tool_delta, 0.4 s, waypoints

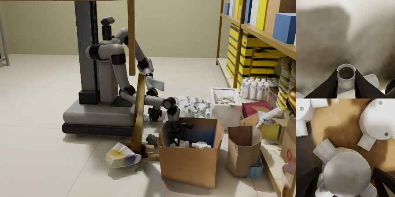R 191 817 1484, 28 94 -18, -44 -4 -90, 78. L 29 864 1886, -25 93 28, -96 -27 0, 22. Camera 885, 0 34 94, 100 0 0

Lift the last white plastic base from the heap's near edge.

R512490474503501501501 L500506481500500500478
